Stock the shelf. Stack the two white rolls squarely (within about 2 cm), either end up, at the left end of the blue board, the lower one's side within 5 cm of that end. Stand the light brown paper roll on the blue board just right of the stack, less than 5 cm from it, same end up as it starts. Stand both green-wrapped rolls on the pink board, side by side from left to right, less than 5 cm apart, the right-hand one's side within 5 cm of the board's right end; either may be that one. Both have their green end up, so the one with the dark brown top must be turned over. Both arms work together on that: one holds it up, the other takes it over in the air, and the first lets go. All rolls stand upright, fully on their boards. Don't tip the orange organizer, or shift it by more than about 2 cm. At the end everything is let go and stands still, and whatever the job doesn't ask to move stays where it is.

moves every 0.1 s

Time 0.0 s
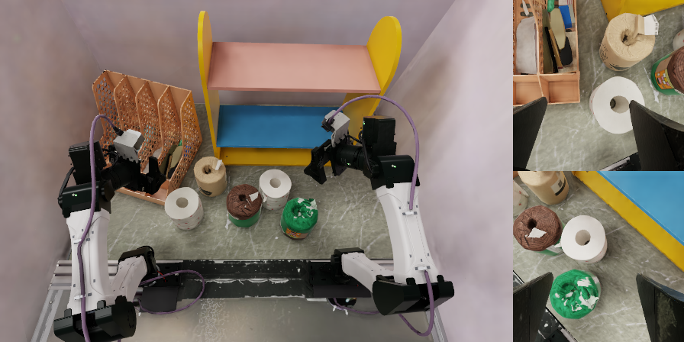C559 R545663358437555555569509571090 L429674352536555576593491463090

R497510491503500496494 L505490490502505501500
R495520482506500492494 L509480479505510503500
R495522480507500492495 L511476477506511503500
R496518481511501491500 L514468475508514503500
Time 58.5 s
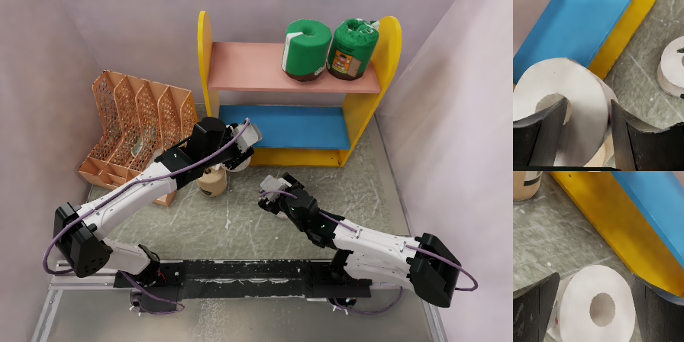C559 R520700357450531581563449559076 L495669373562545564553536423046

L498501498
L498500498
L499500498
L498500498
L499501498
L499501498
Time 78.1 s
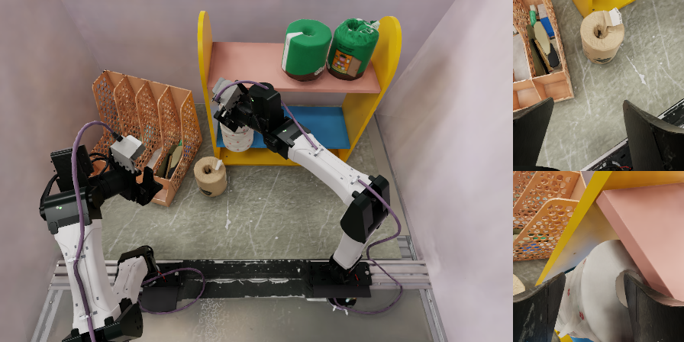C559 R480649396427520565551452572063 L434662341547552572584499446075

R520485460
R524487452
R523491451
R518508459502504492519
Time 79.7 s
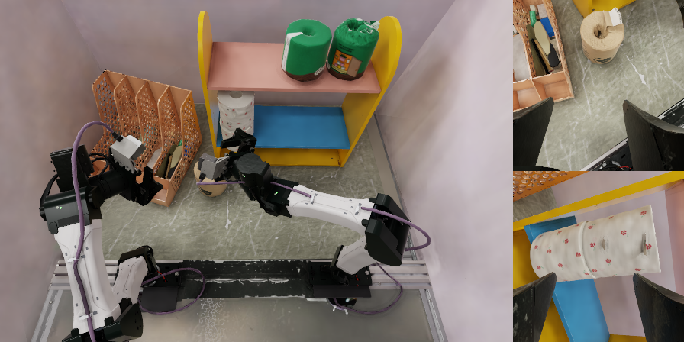C559 R486666374447512584522407528083 L434662341547552572584499446075

R506524507518510480500
R506516506516509484500
R506508502512507489500
R506507501510506491500
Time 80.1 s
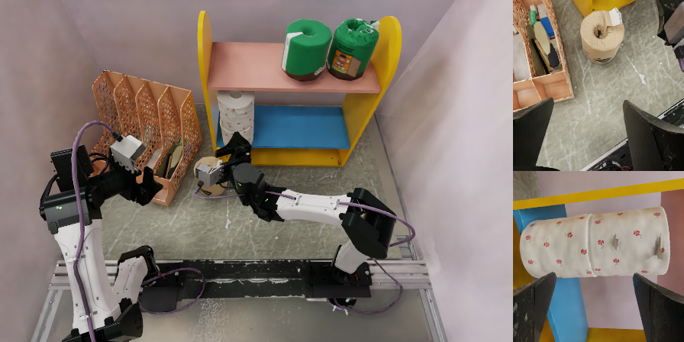C559 R486670377453506588511401513083 L434662341547552572584499446075

R505509500508505491500
R505513500507505490500
R504518500505505489500
R504519500505505489500
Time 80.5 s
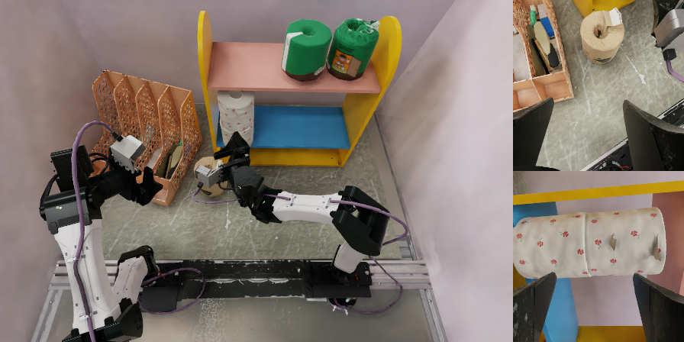C559 R486671378456501590507400505083 L434662341547552572584499446075

R504518500505505489500
R504516499504504490500
R505513498502503492500
R505510497500503494500
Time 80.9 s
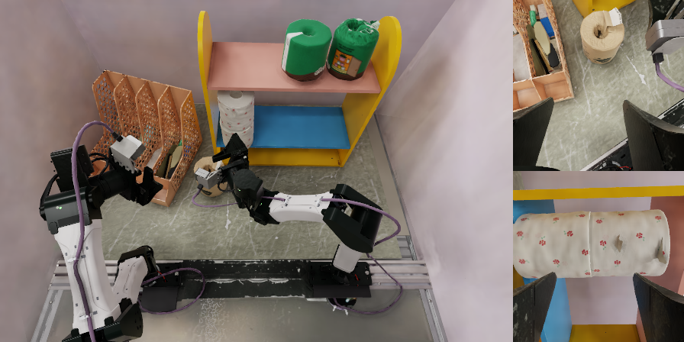C559 R486673379457499590503400500083 L434662341547552572584499446075

R505509497499503495500
R504510496499502495500
R504511497499502494500
R504510497499502495500
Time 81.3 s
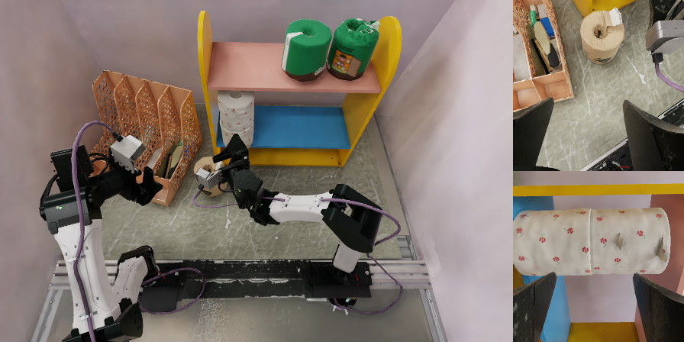C559 R487674378458499591501400500083 L434662341547552572584499446075

R502508498499501496500
R501505498
R500504499
R500504500
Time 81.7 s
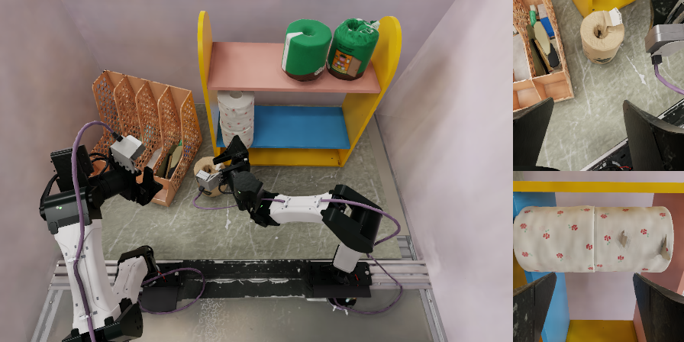C559 R487675378459500591499400500083 L434662341547552572584499446075

R500503500
R500502500
hold
hold
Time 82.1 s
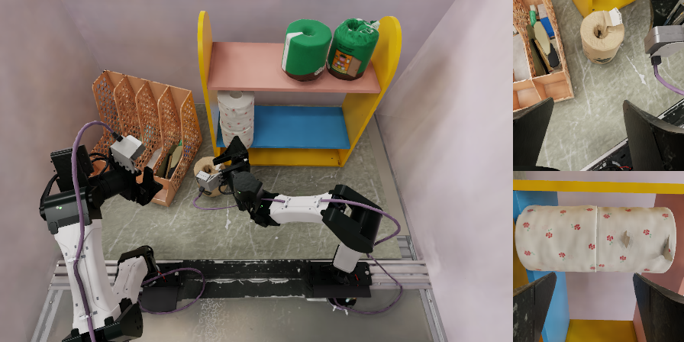C559 R487676378459501591498400500083 L434662341547552572584499446075

hold
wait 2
R499499509
R499499517
R498499523
